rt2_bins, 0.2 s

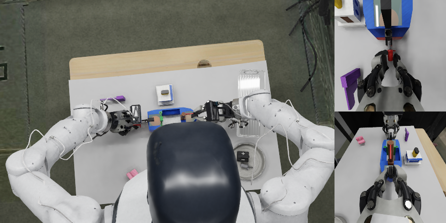R 321 -96 99, -1 94 -34, 100 0 0, 11. L 319 135 28, -1 -65 -76, -100 1 0, 13. Camera 93 29 1625, 16 -1 -99, -9 -100 0

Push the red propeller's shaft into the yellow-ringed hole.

0 128 128 128 128 128 128 255 128 123 128 128 128 128 255
